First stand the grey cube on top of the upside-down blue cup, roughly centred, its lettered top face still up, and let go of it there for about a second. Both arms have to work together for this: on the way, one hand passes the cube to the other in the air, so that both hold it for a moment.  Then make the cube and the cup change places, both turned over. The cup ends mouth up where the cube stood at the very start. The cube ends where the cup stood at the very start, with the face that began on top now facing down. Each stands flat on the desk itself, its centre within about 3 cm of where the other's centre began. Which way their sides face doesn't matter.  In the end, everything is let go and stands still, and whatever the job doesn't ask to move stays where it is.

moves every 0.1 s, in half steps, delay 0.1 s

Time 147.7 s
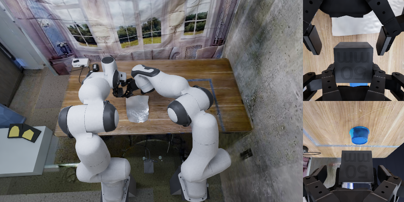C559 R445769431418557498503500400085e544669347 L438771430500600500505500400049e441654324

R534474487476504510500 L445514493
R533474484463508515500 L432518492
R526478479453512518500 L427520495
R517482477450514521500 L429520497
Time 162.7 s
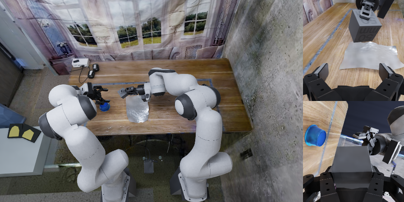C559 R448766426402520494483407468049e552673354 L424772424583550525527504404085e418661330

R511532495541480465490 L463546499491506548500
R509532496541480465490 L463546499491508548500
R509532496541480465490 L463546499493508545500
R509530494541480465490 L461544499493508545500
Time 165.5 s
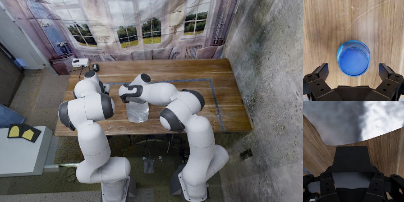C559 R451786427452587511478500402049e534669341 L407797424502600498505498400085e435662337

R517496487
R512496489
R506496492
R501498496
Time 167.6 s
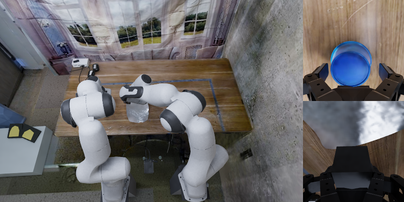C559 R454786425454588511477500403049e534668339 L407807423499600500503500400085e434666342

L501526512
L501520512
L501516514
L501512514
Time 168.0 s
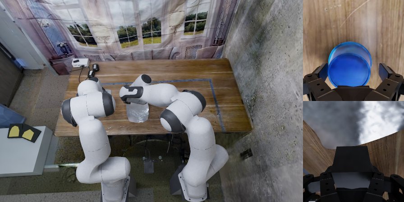C559 R454786425454588511477500403049e534668339 L407810422499600500503500400085e434667343

L501512514
L501512514
L501512514
L501512514
L501510512
L500508510
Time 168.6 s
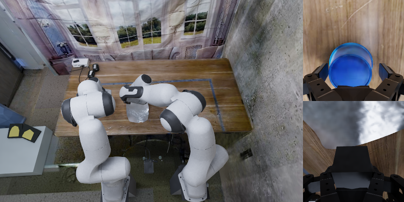C559 R454786425454588511477500403049e534668339 L407810423500600500504500400085e434667344

L500506506
L501502504
hold
hold
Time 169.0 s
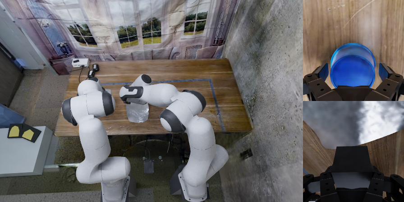C559 R454786425454588511477500403049e534668339 L407811424500600500504500400085e433668345

hold
L500500502500498500460
L500500502500498500460
L500500502500500500460
L500500502500500500460
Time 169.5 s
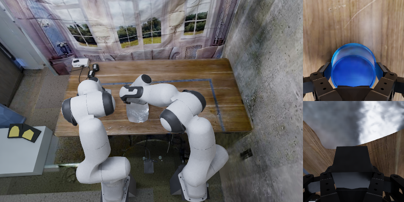C559 R454786425454588511477500403049e534668339 L407811424500600500504500400071e433668345

L500500500498500500460
L500500500498500500460
L500500500498500500460
hold
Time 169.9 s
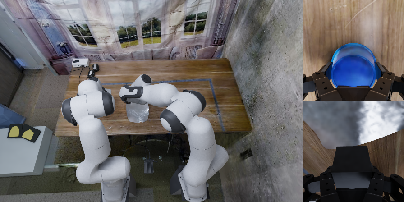C559 R454786425454588511477500403049e534668339 L407811424500600500504500400068e433668344

L500470498500498494490
L501440498501498487490
L501438496501498487490
R486504501 L502430491500498475490
R473506500 L505432486502498465490
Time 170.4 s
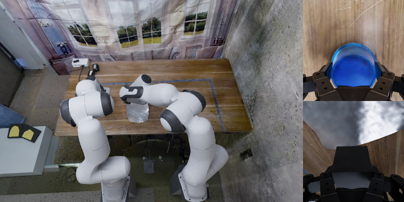C559 R454786425454588511477500403049e534668339 L406807426505600502505501400068e432667343

R447512501 L504434484503498456490
R426516502 L501436485505498453490
R414522503 L501436485506498451490
R409524506 L503436487506498451490
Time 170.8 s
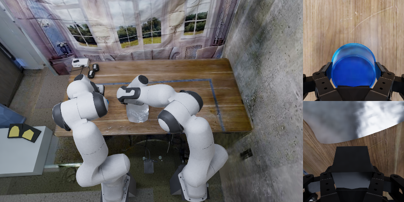C559 R447787424453588511478500402049e531670340 L406799425525597504508502400068e426664338

R410526510 L505434488506498451490
R410526512 L505436488506498451490
R411524514 L503436489506498451490
R409524516 L501438489506498451490
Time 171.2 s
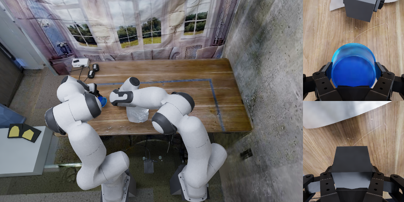C559 R433790423453587511478500402049e524676341 L405792424548588508511503401068e420664335

R409524516 L500440490506498449490
R409526514 L498444492506498449490
R411530514 L497448495506498449490
R413536513 L497452495506498449490
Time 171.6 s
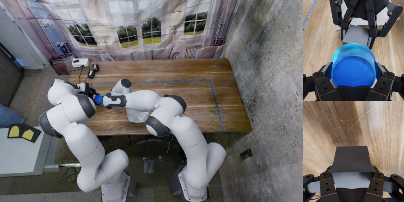C559 R420793423452587512478501403049e517684342 L404783422567573513514504401068e414665333

R423548513 L495452495506498449490
R434556514 L495452495506500449490
R454550515495502497490 L495450495506500449490
R473540517495502497490 L493450496506500449490
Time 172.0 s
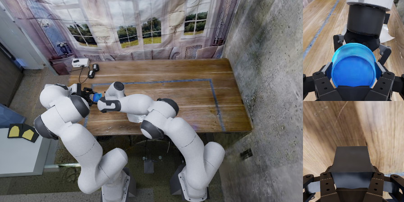C559 R409800423452587512477501403049e510693343 L403776421583554517517504402068e407669333

R485526516497502497490 L493450496504500450490
R493518514 L492448494504500450490
R495512512 L492452494504500452490
R496510509497502495490 L494456493503500456490
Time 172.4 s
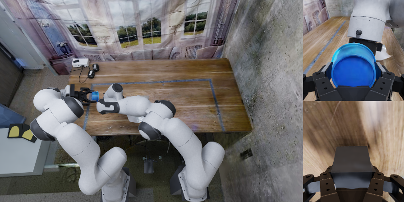C559 R406805423452587512477501403049e508699344 L401768420593532520520503402068e400674333

R498508509497502495490 L495462495503500462490
R500506508497502495490 L499472496502502473490
R501506506495502495490 L501474496501502477490
R501506506495502497490 L503474495499504480490
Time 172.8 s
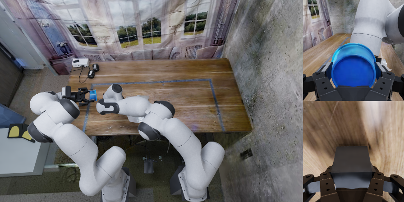C559 R405806424452587512477501403049e507701344 L400764420596515523522503403068e394679333

R501506506 L502472493499502478490
R501506506 L500470492498502476490
R501504506 L498472492498502476490
R501502506 L498480492496504483490
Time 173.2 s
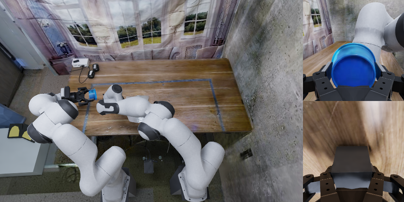C559 R405807424452587512477501403049e507702344 L400761420597506523523503403068e392681333

R501500506 L500486494495504487490
R501500506 L503488497494504491490
R503500505 L505488497494504493490
R503500505 L505488497492504494490
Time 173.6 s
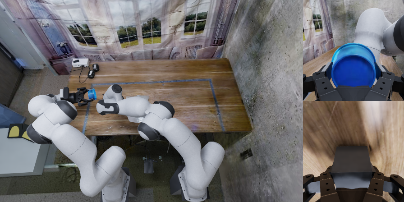C559 R405808424452587512476501403049e507702344 L399760419597501524524503403068e391682333

R505500505 L505488495493504496490
R505500505 L505488495493504496490
R505500505 L505488495493504496490
R505500503 L505488495493504496490
R505502505 L504490493493504496490
R505500505 L503492495495504495490
R505500505 L503494495
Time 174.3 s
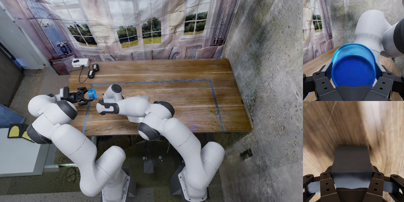C559 R404808424453587512476501403049e507703344 L399759420597501523523501403068e391682333

R505500505 L501496496
R505500505 L501498496
R505500505 L501498496
R505500505
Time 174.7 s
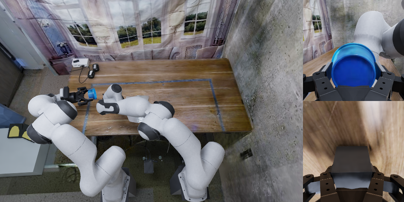C559 R405808424453587512476500403049e507703344 L400759419597500523523501403068e391682333

R503500503
hold
hold
R497500497
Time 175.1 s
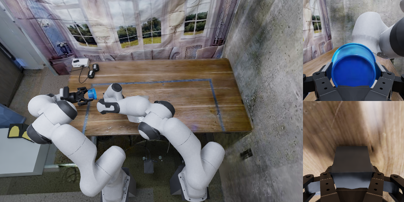C559 R405808425454588511476500403049e507703345 L400759419597499522522500403068e391682333

R497500497
R497500497
R497500497
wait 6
R500500500500500500536
R500500500502500500536
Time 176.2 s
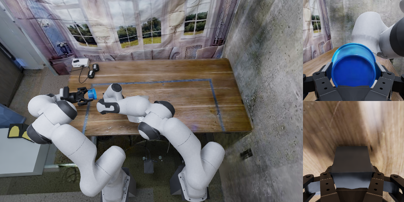C559 R405808424453588511476499403049e507703345 L400759419598499522522500402068e391683333

R500500500502500500536
R500500500500500500529
R500500502500500500521
R500500502500500500513
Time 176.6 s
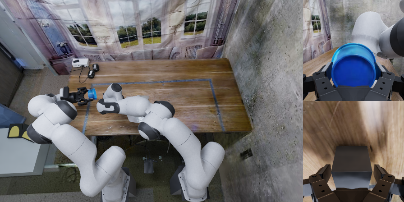C559 R405808424453588511476500403077e507703345 L400759419598500522522500402068e391683333

R516474498
R530448497498502500500
R544424493496502501500
R555414490483508508500
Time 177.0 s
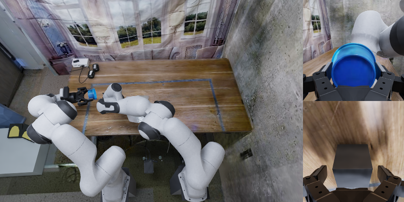C559 R405806425453588511476500403085e508701345 L400759419598500522522500402068e391683333

R564414484468512514500
R569418481457516519500
R571424480454516522500
R569428481454516524500
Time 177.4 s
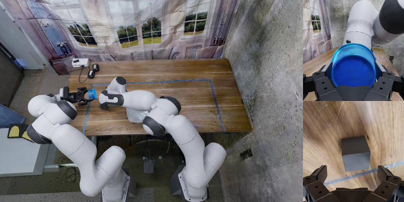C559 R410795426448585504469485406085e515693347 L400759419598500522522500402068e391683333

R565432480455516526500
R561434479455516526500
R561434479457516525500
R559434479457516525500
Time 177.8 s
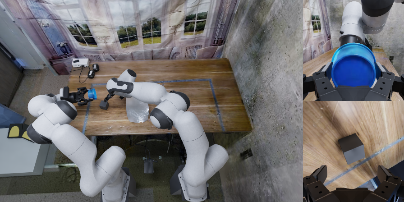C559 R418786428438578490463460416085e524687352 L400759419598500522522500402068e391683333

R557432482457518527500
R557432482457518527476
R557432482457518525476
R557432482455518526479
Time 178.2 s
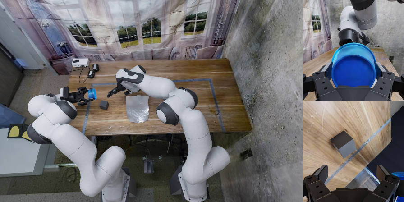C559 R425777429427566481463439430078e532683355 L400759419598500522522500402068e391683333

R555432482455520526488
R555432482455522526500
R553432483455522526500
R553432483454520524500 L502500501
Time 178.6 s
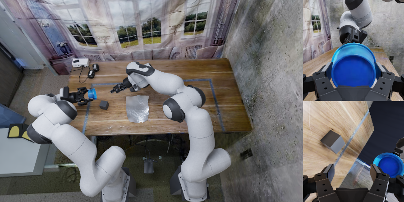C559 R432769430417551476466421450061e540681356 L400759419598500522522500402068e391683333

R553432483454520524500 L507500502
R554432485455522526500 L533500508
R554432485455522526500 L557500513
R554434485455522526500 L580502517
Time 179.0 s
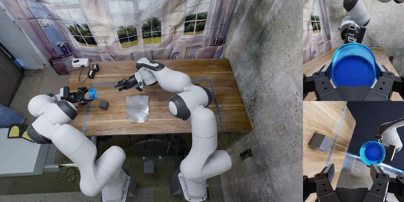C559 R439760431410535474472408472061e547678357 L401758419598499521521500402068e391682334

R554434485454522524500 L594504522
R539450482467516516500 L600504523499494504490
R526468479480510511500 L600500523500492506490
R513480476491506504500 L597500519500492506490
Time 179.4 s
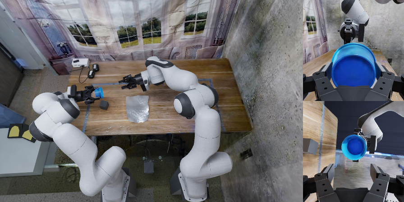C559 R446752433405520477481402493061e552676357 L413759422598497518518499402068e394681335

R504486476495504503500 L595498516500492506490
R502488477 L593500516501492506490
R505490480 L593500516501490506490
R506490482 L593502516501490506490
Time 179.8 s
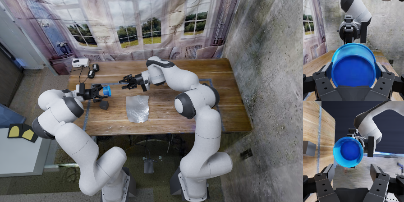C559 R446751432405519477482402496061e553676357 L426758426598497518518499402068e399678337

R508490484 L592504514500490506490
R508490484 L568504508500492506490
R508490484 L559504506500492506490
R508490484 L551504506500490506490
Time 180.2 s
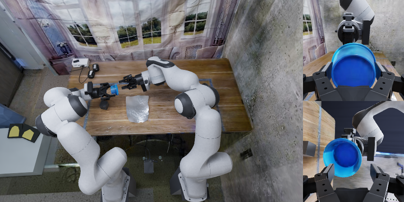C559 R446751432405519477482402496061e553675357 L438758428598497518518499402068e403675338

R508490484 L547504507500490506490
R508492484 L536504503501490506490
R507496486 L531504501501492506490
R504500491 L525506502501492506490
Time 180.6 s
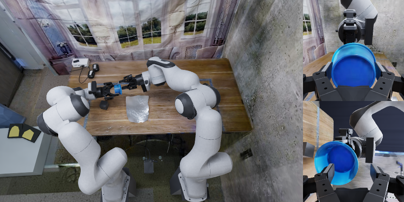C559 R447750431404518478482402497061e553674356 L444758429598497518518499402068e405674338

R501502496 L523506502500492506490
L526506504500492506490
R497504503 L528506503500492506490
R497502505 L528506503500492506490
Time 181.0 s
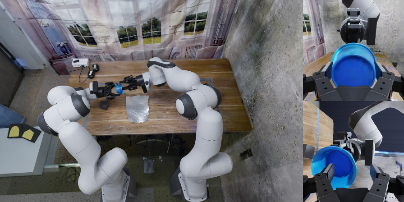C559 R447750429404518478483402497061e554673354 L446758430598497518518499402068e406674339

R497502505 L528506503500492506490
R498502507 L527506502500492508490
R498502507 L521506501500492508490
R498502507 L516506498500492506490
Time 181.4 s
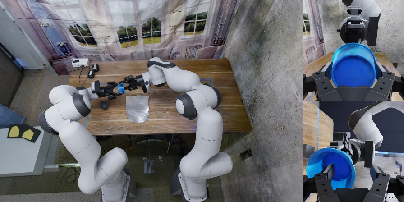C559 R447750429404518478483402497061e554673354 L449758431598497518518499402068e407673339

R497502505 L510504498501490506490
R497502505 L508506498501490506490
R497502505 L506506499501490506490
R497502505 L506506499500492506490
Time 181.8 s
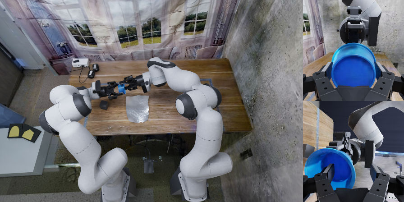C559 R447750429404518478483402497061e554673354 L450758431598497518518499402068e408673339

R497502505 L506506499500492506490
R497502505 L506506499500492506490
R497502505 L506506499500492506490
R497502505 L506506499500492506490
R498502507 L506506499500492506490
R498502507 L507504496500494506490
R497504505 L505502495501496504490
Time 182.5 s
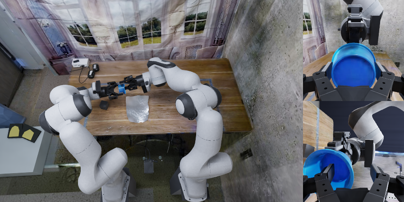C559 R447750429404518478483402497061e554673354 L450759431598498520520499402068e408672339

R499504504 L503502495
R499504504
R499504504
R499504504 L498504500
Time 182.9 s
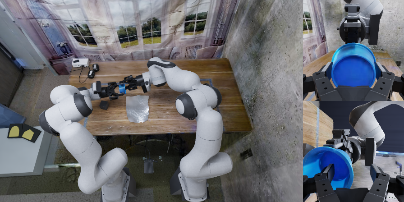C559 R447750429404518478483402497061e554673354 L451758430598499521521500402068e409671338

R499504504 L497502503
R499504504
R499502502
hold
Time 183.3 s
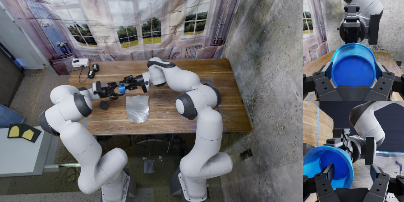C559 R447750430404518478483402497061e554673355 L451759430598499522522500402068e409671338

hold
hold
hold
R498500499500500500460
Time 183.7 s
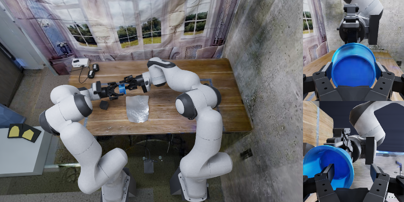C559 R447750430404517478483402497061e554673355 L451759430598500522522500402068e409671338

R498500499500500500460
R500500498500500500460
R500500500500500500460
R502500500500500500460
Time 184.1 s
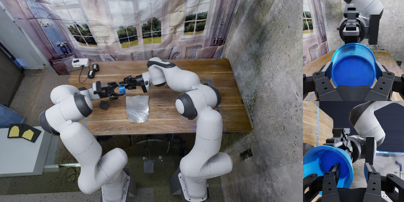C559 R447750430404517478483402497037e554673355 L451759430598500522522500402068e409671338

R502500500500500500468
R502500500500500500476
R502500500500500500485
R500496498500500500492
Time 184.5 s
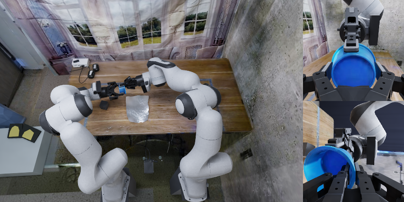C559 R447751430404518479483402497008e554673355 L451759431598500522522500402068e410671338

R500496498500500500493
R500496498500500500493 L501502498498500500516
R501496498 L501502498498500500516
R501496498 L501502498498500500516
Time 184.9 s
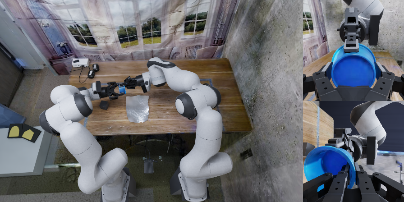C559 R447751430404518479483402497007e554673355 L451758431597500522522501403071e410671338

R501496498 L500502498498500500512
L500502498
L500502498
R530500505503498495493 L501502498
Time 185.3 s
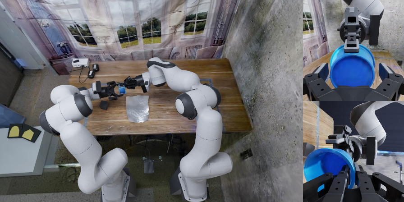C559 R447751430404518479483402497007e554673355 L451758431597500522522501403085e410671338

R558500510505498488493 L501502498
R584510516511494479493 L501502498
R600516514515492468493 L501502498
R603526509516488463493 L501502498
R598532505513488460493 L501502498
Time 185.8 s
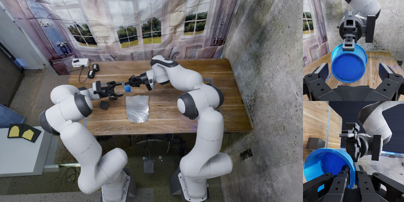C559 R457752434406527479474404490007e556672354 L451758431597500522522501403085e410671338

R593540502512488458493
R589546503512490458493
R586552507514492457493
R585556510516492457493
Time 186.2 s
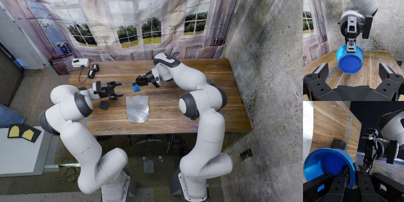C559 R470758436414545477459411481007e557670352 L451759431597500522522500403085e410671338

R584556508516492455493
R584556508516492455493
R584554508516492455493
R587554509516492455493
